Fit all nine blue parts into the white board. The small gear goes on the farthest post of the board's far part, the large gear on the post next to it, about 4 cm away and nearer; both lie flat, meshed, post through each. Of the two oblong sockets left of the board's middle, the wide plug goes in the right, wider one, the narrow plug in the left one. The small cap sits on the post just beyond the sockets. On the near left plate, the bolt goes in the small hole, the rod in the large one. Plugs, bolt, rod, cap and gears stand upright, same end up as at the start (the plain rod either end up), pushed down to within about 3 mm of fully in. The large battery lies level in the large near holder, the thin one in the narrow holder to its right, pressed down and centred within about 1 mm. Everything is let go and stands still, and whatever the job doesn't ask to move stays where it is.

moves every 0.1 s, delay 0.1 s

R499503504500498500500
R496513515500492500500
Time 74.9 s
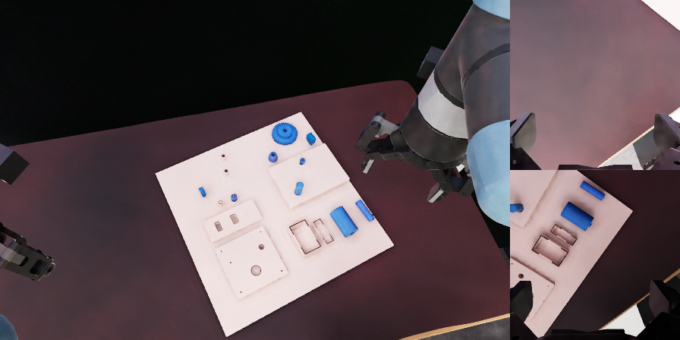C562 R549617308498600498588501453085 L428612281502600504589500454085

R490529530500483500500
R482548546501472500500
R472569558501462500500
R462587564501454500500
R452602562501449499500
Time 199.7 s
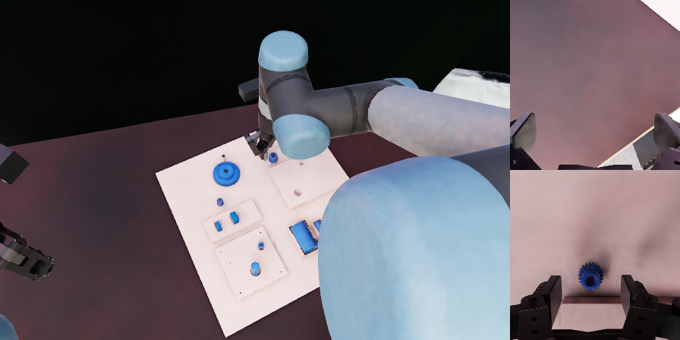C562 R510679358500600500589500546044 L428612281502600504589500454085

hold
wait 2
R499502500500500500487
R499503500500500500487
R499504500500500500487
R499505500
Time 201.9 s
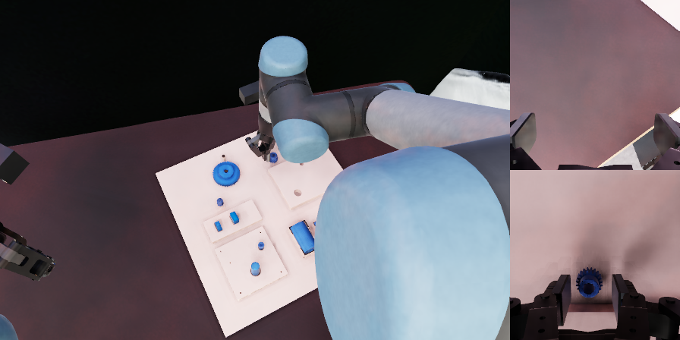C562 R510682359500600500589500545032 L428612281502600504589500454085

R499502499
hold
hold
hold
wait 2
R500500500501500500469
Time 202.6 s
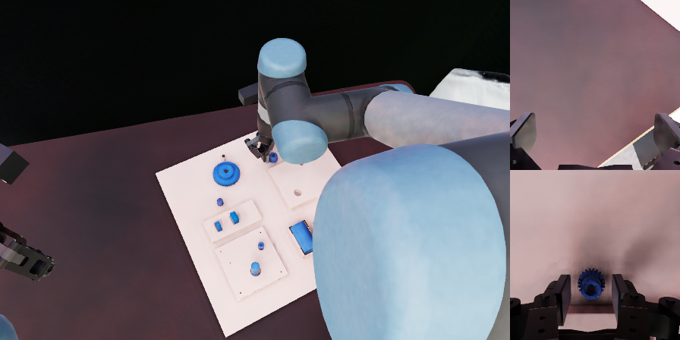C562 R509683358500600500589500546032 L428612281502600504589500454085

R500500500501500500469
R500500500500500500469
hold
R500499500500500500484
R500499500500500500486
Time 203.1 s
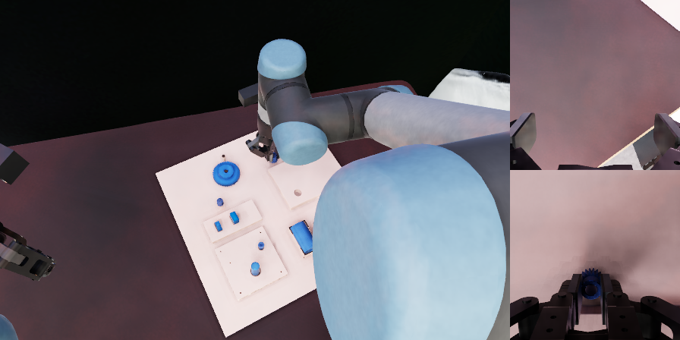C562 R509683358500600500589500546014 L428612281502600504589500454085

R500499500500500500486
R500493500500500500486
R500487500
R500487501
R500489501
R500492502
R500495502
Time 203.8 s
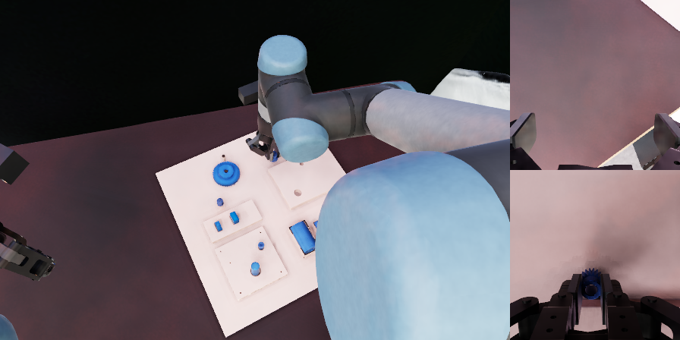C562 R510681358500600499589500546014 L428612281502600504589500454085

R500497502
R500498502
R500498502
R500499501
hold
hold
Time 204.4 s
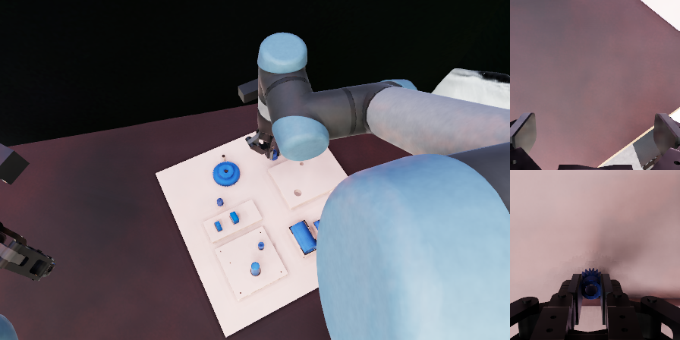C562 R509680358500600500589500546014 L428612281502600504589500454085

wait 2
R472496500500497500490
R419487495500492500490
R392483489500489500490
R404486488500490500490
R430491489500493500490
R459496492499496500490
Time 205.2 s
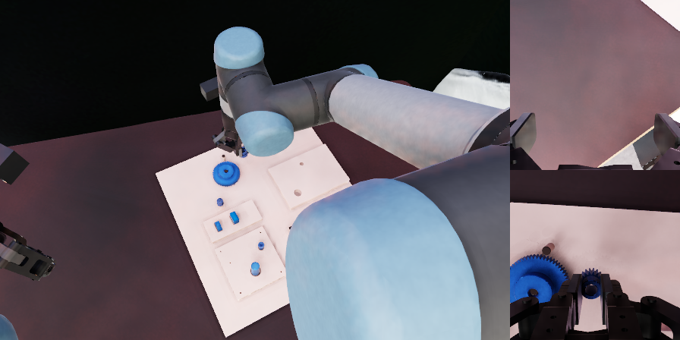C562 R490676357499600501586500552014 L428612281502600504589500454085

R479500495
R490502497
R495503497
R498503498
R500503498
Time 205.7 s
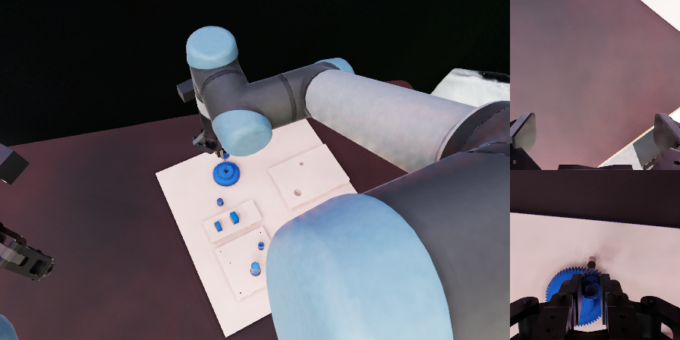C562 R482675356500600500584500554014 L428612281502600504589500454085

R501502499
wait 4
R501501502
R500502503
R500503504
R499504504
R498504505
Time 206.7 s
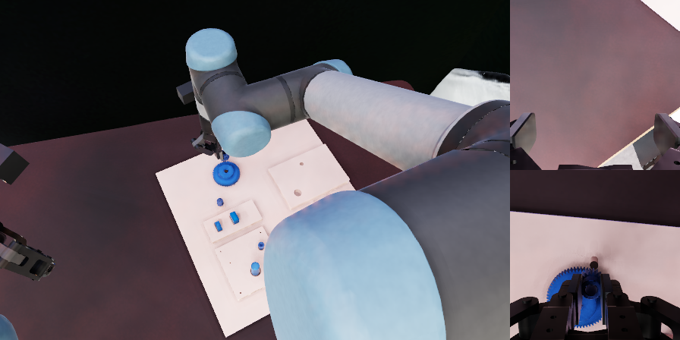C562 R482676356500600499584501554014 L428612281502600504589500454085

R498503505
R498503505
R498502505
R498502505
R498502505
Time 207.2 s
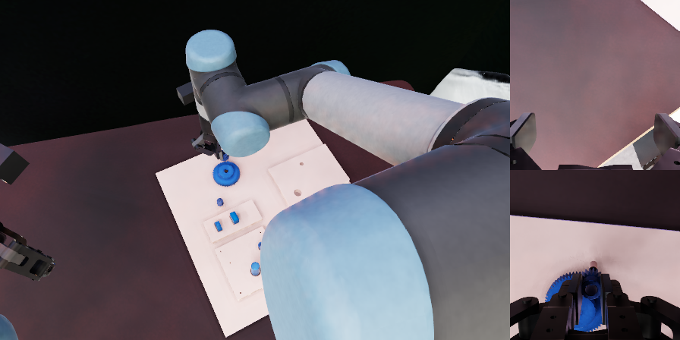C562 R482677356500600499584501554014 L428612281502600504589500454085

R498501505
R498501504
R499501504
R499501503
R499500503
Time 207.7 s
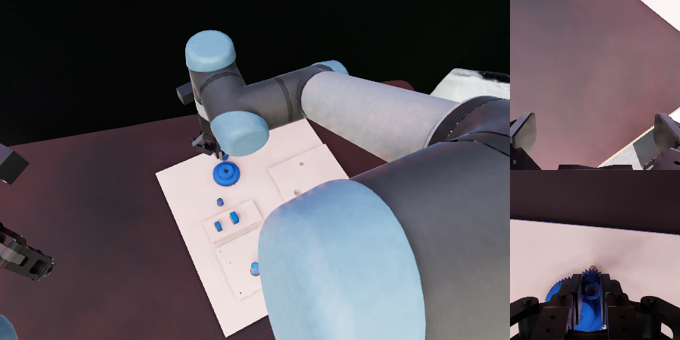C562 R481678357500600499584501554014 L428612281502600504589500454085

R499500502
R499500502
R499501502
R499501502
R499502502
R500502501
R500502501
hold
R500502501
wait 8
R500500500
R500501500
hold
R500502500
R500502500
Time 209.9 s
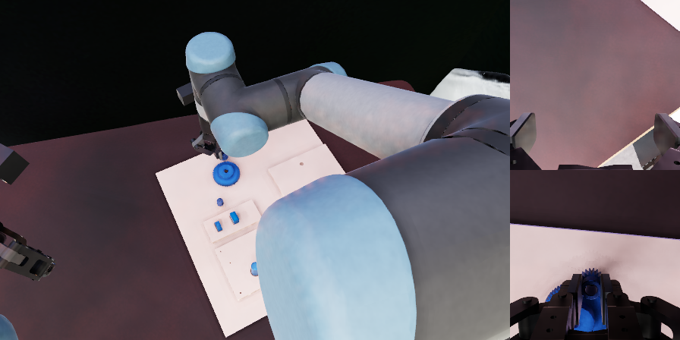C562 R481680358500600500584501554014 L428612281502600504589500454085

R500502500
R500502500
R500502500
R500502500
R500502500
R500503500
R500502499
R500502499
R500502499
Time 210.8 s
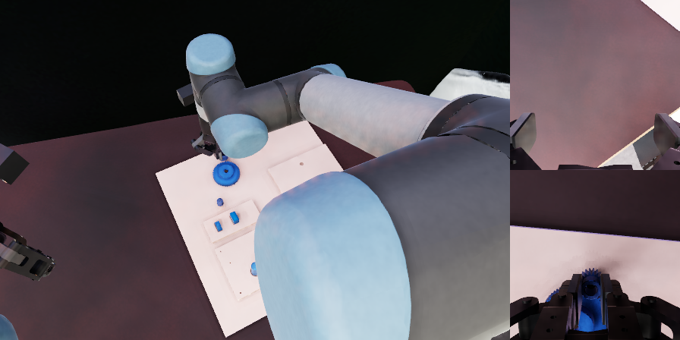C562 R481680358499600500584501554014 L428612281502600504589500454085

R500502499
R500502500
hold
R500502500
hold
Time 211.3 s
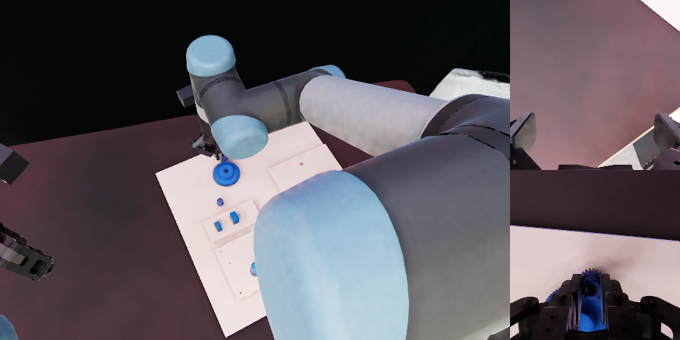C562 R481681358500600500584501554014 L428612281502600504589500454085

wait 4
R500501500
hold
R500502500
R500503500
R500503500
R500503500
R500503500
R500503500
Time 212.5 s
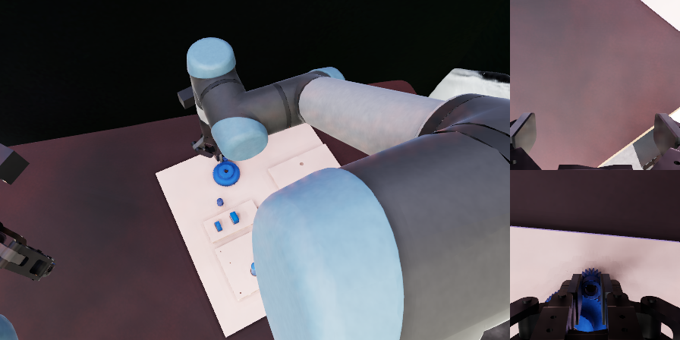C562 R481682358500600500584501554014 L428612281502600504589500454085

R500502500
hold
hold
hold
hold
R500500500500500500540
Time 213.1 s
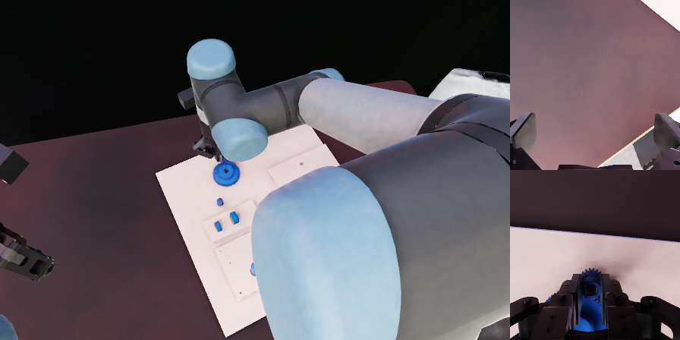C562 R481683358500600500584501554014 L428612281502600504589500454085

R500500500500500500540
R500494500500500500540
R500488500500500500540
R500482500500500500540
R500477501501500500540
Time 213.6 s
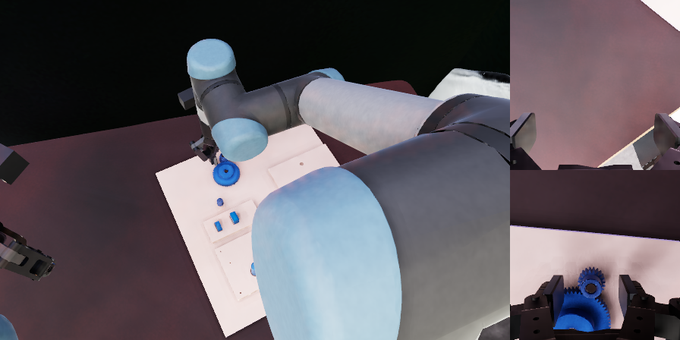C562 R481682358500600499584501554048 L428612281502600504589500454085

R499473501501500500531
R499471502501500500531
R499470502501500500519
R499470502501500500505
R499470501
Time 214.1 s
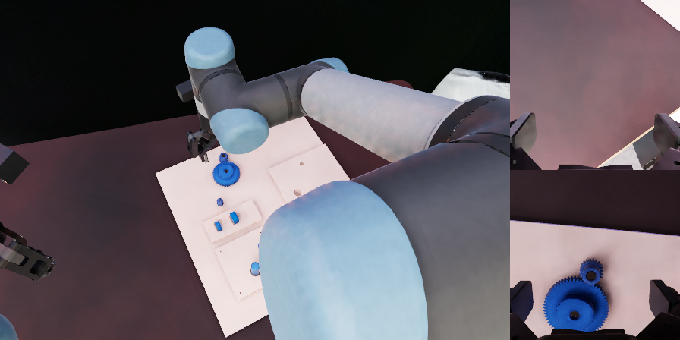C562 R481676357500600499584500554085 L428612281502600504589500454085

R498470501
R498476501
R498482501
R498487501
R498491501
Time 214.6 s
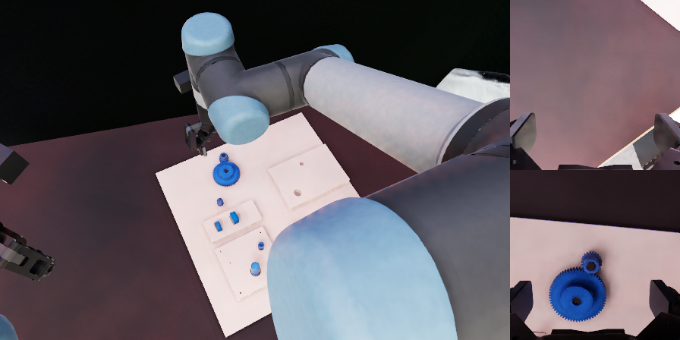C562 R481670357500600499584500554085 L428612281502600504589500454085

R498493501
R498496501
R499498501
hold
hold
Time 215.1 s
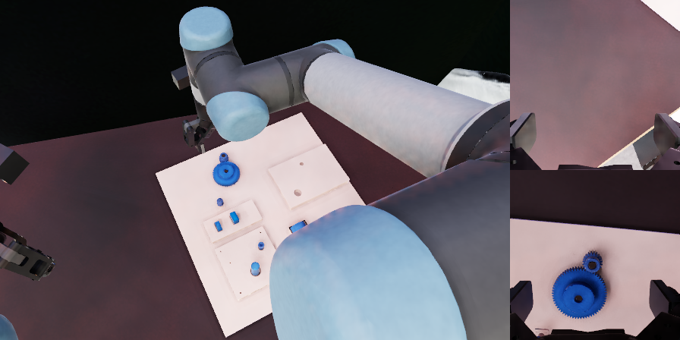C562 R481667358500600500584500554085 L428612281502600504589500454085

R500502500
R501502500
R501502500
R501502500
R501502500
R501502499
R501502499
R501502499
R501502499
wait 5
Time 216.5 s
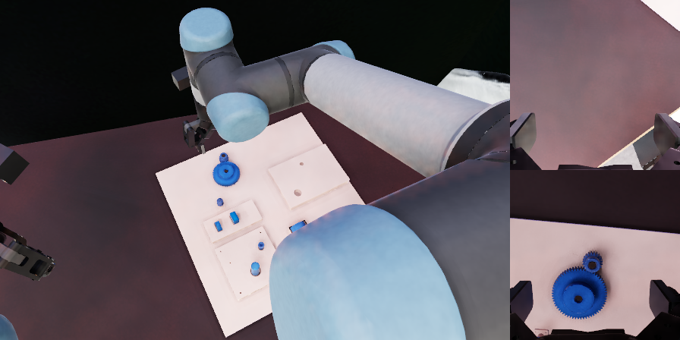C562 R481668358500600500584500554085 L428612281502600504589500454085

hold
hold
hold
hold
hold
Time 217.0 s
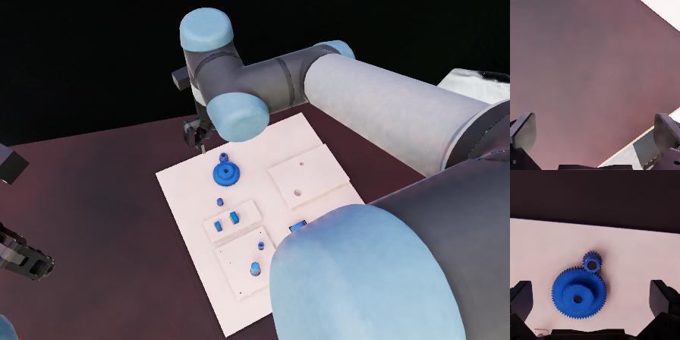C562 R481668358500600500584500554085 L428612281502600504589500454085

done
